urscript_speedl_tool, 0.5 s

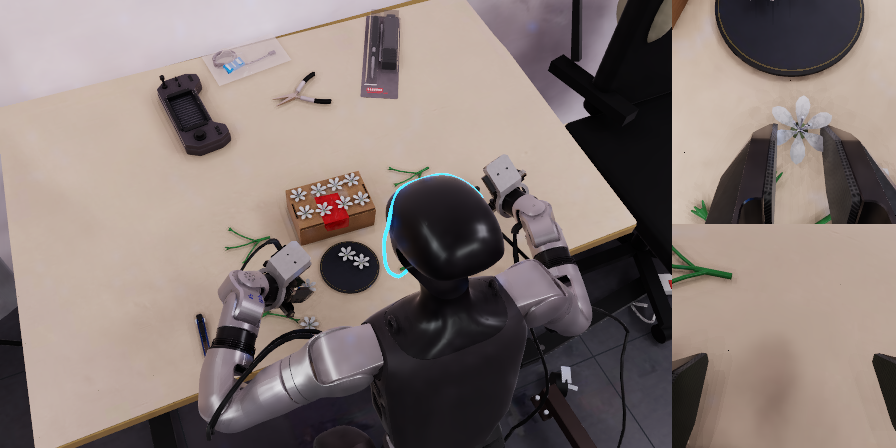R 286 1026 795, -45 40 80, 81 -20 55, 82. L -54 1026 553, 56 72 41, 61 -2 -79, 22. Camera 1070, 0 83 56, 100 0 0

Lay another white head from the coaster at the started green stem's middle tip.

speedl(in_tool([0.000, 0.000, 0.000, 0.00, 0.00, 0.00]), a=5) # right
rq_move(0) # right
speedl(in_tool([-0.009, 0.000, 0.002, -0.01, 0.01, -0.01]), a=5) # left
rq_move(218) # left
